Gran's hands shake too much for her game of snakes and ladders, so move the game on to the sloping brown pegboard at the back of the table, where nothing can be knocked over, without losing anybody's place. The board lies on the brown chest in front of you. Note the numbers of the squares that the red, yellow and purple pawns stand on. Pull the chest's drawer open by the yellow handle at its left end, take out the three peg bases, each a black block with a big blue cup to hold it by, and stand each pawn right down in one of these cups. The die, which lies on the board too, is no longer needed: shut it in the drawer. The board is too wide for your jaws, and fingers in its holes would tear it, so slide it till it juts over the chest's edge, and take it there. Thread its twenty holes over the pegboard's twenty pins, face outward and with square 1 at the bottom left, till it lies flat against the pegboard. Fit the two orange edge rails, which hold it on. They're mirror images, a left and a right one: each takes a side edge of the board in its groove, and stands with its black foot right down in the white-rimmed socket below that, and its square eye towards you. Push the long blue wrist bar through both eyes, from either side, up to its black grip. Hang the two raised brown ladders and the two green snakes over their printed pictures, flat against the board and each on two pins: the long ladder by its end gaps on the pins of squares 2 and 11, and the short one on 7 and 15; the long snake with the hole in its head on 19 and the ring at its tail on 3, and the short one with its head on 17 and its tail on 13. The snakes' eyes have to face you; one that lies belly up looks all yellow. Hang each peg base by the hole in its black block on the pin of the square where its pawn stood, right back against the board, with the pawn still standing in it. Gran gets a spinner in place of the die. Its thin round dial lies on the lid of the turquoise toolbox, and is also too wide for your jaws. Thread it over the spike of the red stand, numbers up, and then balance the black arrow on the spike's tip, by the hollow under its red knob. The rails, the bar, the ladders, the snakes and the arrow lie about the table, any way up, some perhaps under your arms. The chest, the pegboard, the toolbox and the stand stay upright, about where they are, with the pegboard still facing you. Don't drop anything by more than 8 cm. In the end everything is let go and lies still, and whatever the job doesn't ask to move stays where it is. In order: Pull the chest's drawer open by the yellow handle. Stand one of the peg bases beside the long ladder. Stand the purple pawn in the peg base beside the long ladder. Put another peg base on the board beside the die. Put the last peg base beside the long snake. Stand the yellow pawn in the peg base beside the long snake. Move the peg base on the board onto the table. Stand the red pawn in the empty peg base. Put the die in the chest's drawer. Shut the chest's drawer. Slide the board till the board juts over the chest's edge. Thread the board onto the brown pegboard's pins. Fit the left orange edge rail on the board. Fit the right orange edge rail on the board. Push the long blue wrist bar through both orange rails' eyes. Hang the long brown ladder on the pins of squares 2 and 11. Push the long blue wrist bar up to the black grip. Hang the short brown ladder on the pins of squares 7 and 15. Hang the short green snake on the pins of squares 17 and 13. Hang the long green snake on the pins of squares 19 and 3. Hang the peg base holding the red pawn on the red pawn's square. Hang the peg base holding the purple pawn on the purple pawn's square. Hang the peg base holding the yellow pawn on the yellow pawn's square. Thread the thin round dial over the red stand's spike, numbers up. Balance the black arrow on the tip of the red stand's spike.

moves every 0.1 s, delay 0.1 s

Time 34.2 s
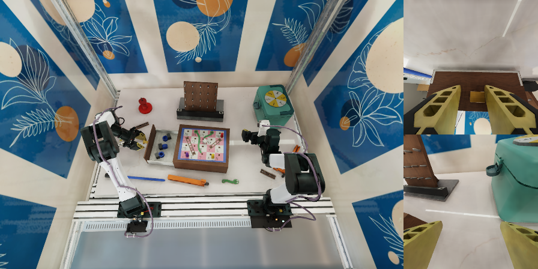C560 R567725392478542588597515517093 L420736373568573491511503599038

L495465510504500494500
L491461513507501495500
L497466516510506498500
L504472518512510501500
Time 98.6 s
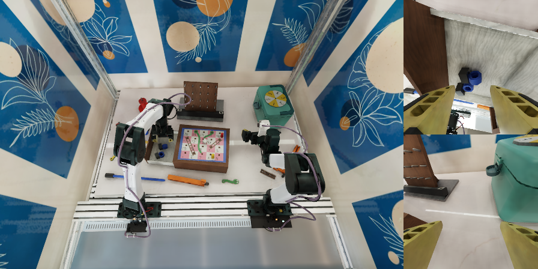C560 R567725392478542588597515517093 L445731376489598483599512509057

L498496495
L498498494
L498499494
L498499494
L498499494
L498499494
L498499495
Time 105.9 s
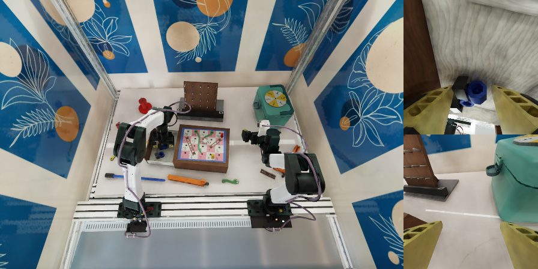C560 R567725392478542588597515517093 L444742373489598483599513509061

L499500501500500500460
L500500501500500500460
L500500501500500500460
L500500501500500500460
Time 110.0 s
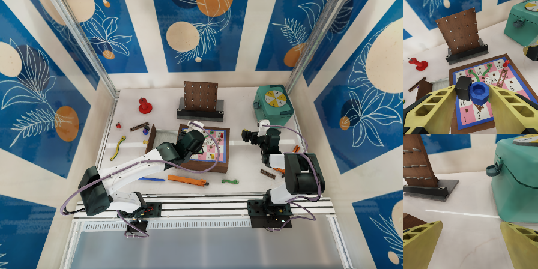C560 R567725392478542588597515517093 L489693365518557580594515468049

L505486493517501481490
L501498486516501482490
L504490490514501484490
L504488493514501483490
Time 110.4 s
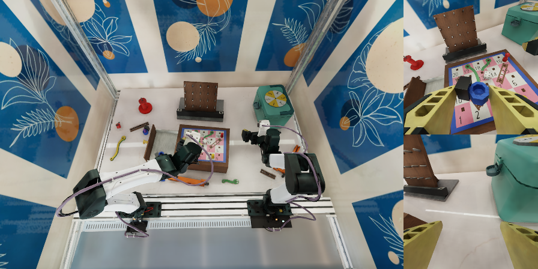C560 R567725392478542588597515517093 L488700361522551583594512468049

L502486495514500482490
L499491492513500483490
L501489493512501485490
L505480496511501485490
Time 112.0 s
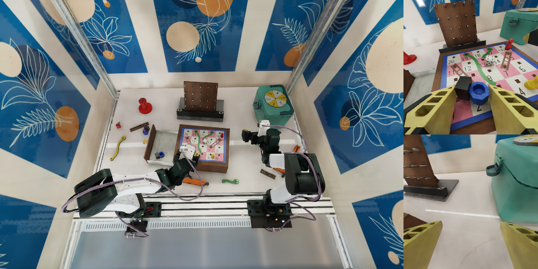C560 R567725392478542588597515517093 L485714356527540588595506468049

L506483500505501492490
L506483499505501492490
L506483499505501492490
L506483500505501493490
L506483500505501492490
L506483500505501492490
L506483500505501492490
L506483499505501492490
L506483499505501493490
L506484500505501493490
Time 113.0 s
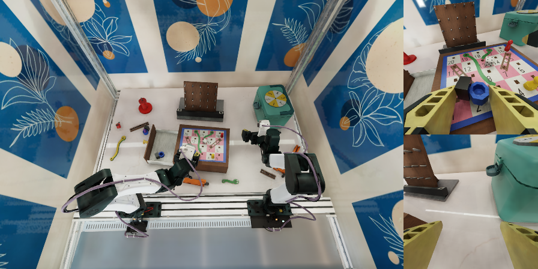C560 R567725392478542588597515517093 L485714357527539588595505468049

L505484500505500493490
L505484500504500494490
L504485500504500494490
L504486500504500494490
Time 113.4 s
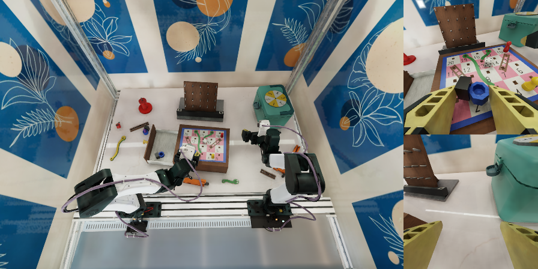C560 R567725392478542588597515517093 L486714356528538588595505468049

L504486500504500494490
L504486500504500494490
L504486500504500494490
L504486500504500494490
L504487500503500495490
L502489500503500496490
L501492500502500497490
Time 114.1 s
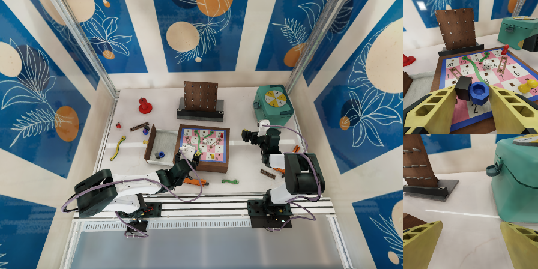C560 R567725392478542588597515517093 L486712356529536589595503468049

L501493500501500497490
L500494500
L500494500
L500494500
L500495500
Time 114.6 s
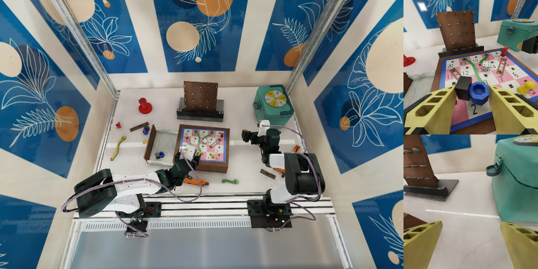C560 R567725392478542588597515517093 L487711356529535589595502468049

L500495500
L500495500
L500495500
L500495500
L500496500
L501497500
hold
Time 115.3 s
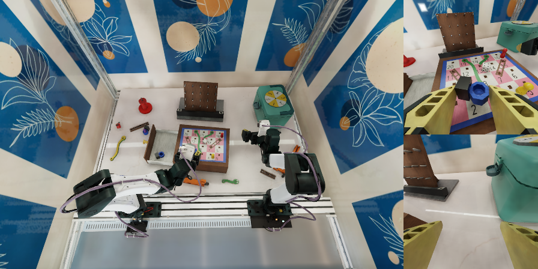C560 R567725392478542588597515517093 L486710356530534589595502468049

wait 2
L500504500
L500508500500499500490
L500508500
L499511500500498500490
L499513499
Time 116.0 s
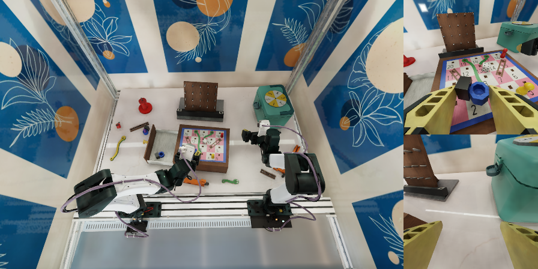C560 R567725392478542588597515517093 L486711356529534589595501468049

L499513499
L499512500
L500510500
L500510500
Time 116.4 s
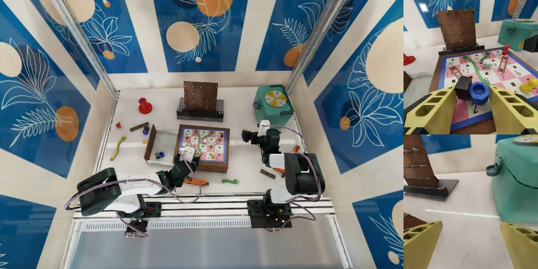C560 R567725392478542588597515517093 L486714356529534590595502469049

L500511500
L500509500
L500506500
L500504500
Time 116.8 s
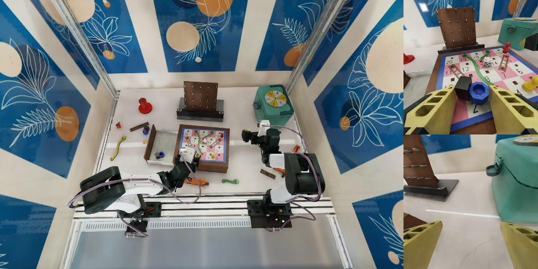C560 R567725392478542588597515517093 L486715356529534590595502469049

L499505500
L499505500
L499505500
L499506500
L499506499
L499506500
L499506500
L499506499
L499506499
L499506499
L499507500
L499507500
L499506500
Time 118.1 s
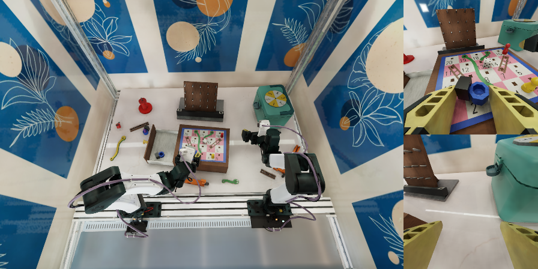C560 R567725392478542588597515517093 L486715356529533590595501469049

L499505499
L499505500
L499504500
L499504500
L499504500
L499504500
L499504500
L499504500
L499504500
L500503500
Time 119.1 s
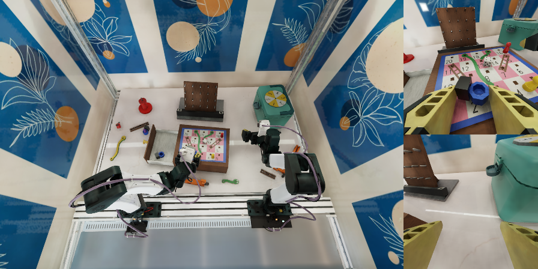C560 R567725392478542588597515517093 L486716356529534590595501469049

hold
hold
hold
L500502500500499500517
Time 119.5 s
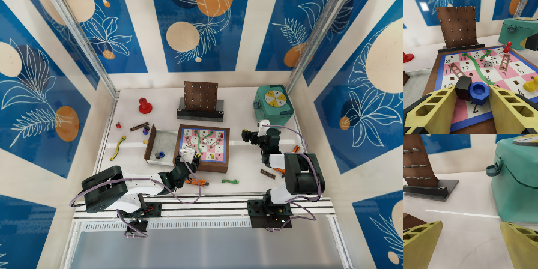C560 R567725392478542588597515517093 L486716356528533590595501470049

L500501500500499500517
L500501499500499501516
hold
hold
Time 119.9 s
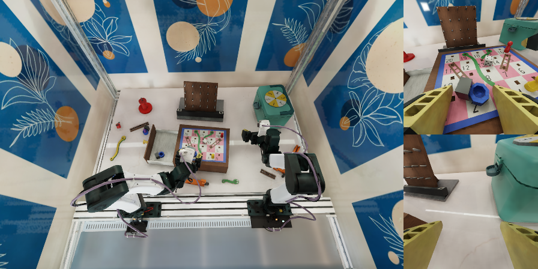C560 R567725392478542588597515517093 L486717356528533590596501470065

hold
hold
hold
hold
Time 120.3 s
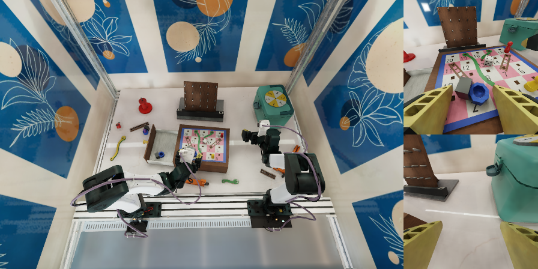C560 R567725392478542588597515517093 L486716356527533590596501471065

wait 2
L499491496
L497482491
L495471488
L494462488500499498500
L487465494493494500500
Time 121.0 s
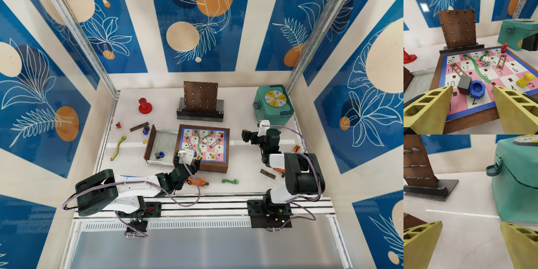C560 R567725392478542588597515517093 L485712353528533590595501469065

L479472499485490503500
L472486503480487505500
L465501503477487507500
L462515501474487508500
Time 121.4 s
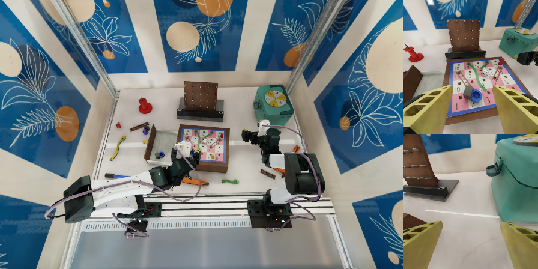C560 R567725392478542588597515517093 L483699354522540589597495478065

L464518498472488507500
L469516497473489504500
L470518497472489504500
L470520496472489504500
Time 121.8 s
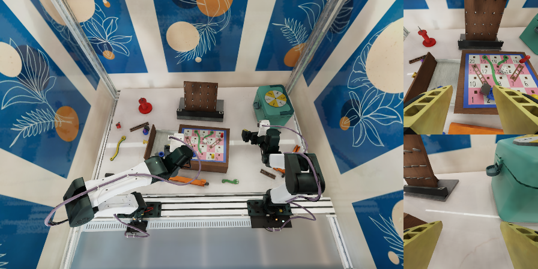C560 R567725392478542588597515517093 L472701356507560580600497494065

L471518496472489503500
L472517495473489502496
L473516494473489501500
L474516493473489501500
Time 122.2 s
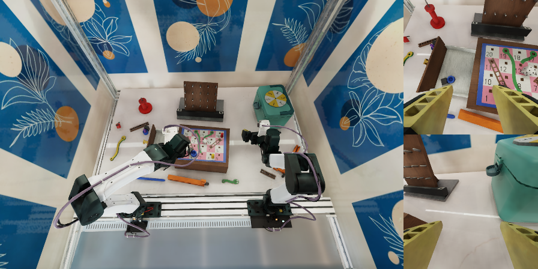C560 R567725392478542588597515517093 L463706359494577564600500509063

L474516493473489501500
L474516493473488501500
L474516492473488501500
L474517491473488500500
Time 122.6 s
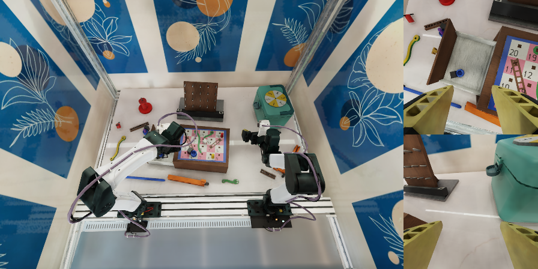C560 R567725392478542588597515517093 L455711361485589543597506523062

L473518491473488500500
L477523490477491500500
L483524489481494499500
L489522489485497499500
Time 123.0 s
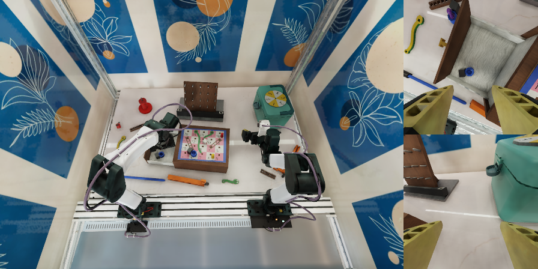C560 R567725392478542588597515517093 L446717363479595523593513534062

L492517489488498499500
L494517489490500499500
L495517489492501499500
L495518490493501499500
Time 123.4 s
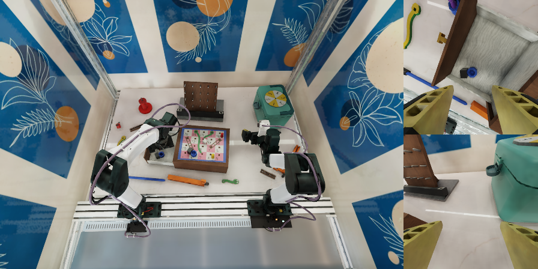C560 R567725392478542588597515517093 L444721362478596516592515537062

L496518491493501499500
L497517493494502498500
L497517494495502498500
L497517493495502498500
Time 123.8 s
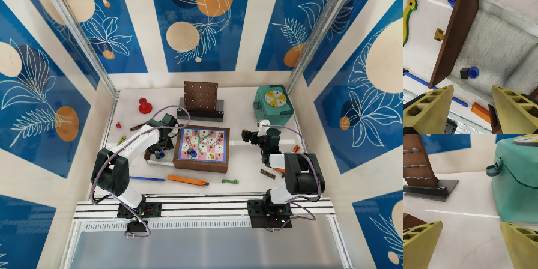C560 R567725392478542588597515517093 L444724362478596514592516537062

L497514493495501499500
L498511493494501499500
L498509493494501499500
L498508492494501499500
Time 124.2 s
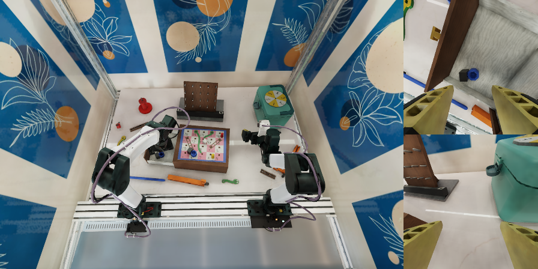C560 R567725392478542588597515517093 L443727362478596514592516537062

L498507492495501498500
L498506492495501498500
L498506492495501499500
L497506491495501499500
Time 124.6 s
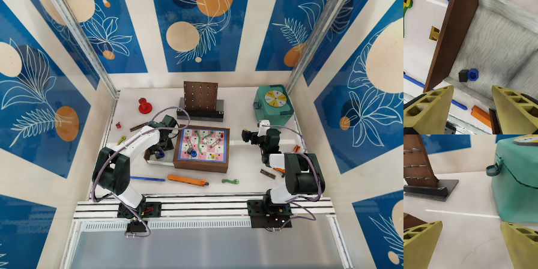C560 R567725392478542588597515517093 L443727362478596514592515537062

L497506491494501499500
L497506491494501499500
L497506491495501499500
L498506492495501499500
L498506492495501499500
L497506492495501499500
L496508489493502498500
L496510487492502498500
L496510487492502498500
L497508488493502498500
L498506492495501499500
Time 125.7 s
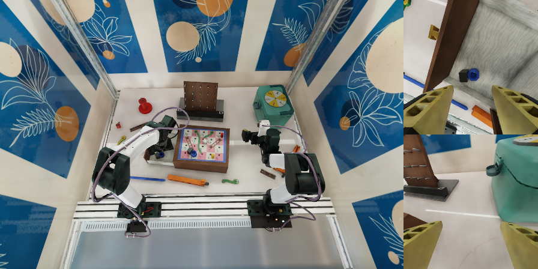C560 R567725392478542588597515517093 L443727362479597513592515536062

L499504494496501499500
L499504494496501499500
L499504494496501499500
L499504494496501499500
L499504494496501499500
L499504494496501499500
L499504494497500500500
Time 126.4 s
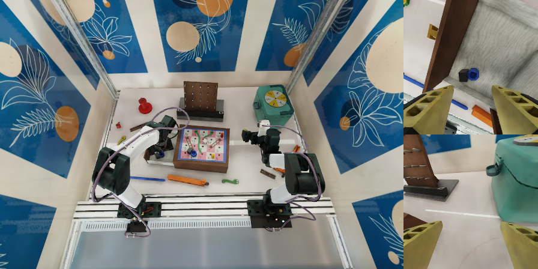C560 R567725392478542588597515517093 L443728362479597513592515536062

L498503495
L498503495
L498503495
L498503495
L498503495
L498503495
L498502495
L499501496
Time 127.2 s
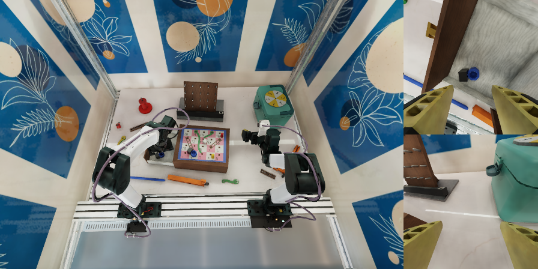C560 R567725392478542588597515517093 L443728361479597512592515535062

L499501497
L499501497
L499501497
L499501497
L499501497
L499500497
L499500497
L499500497
L499500497
L499500497
L497506498
L495513499
L494518501
L496519506
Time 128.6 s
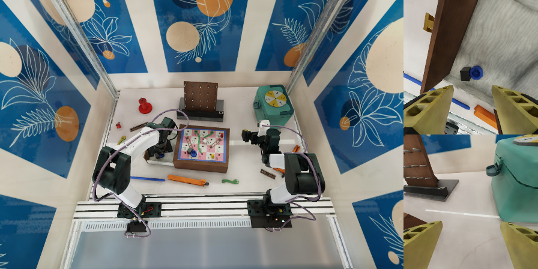C560 R567725392478542588597515517093 L442731359478597508592518535062

L500512510503501498500
L501510512504501498500
L502509512504501498500
L501508510504501498500
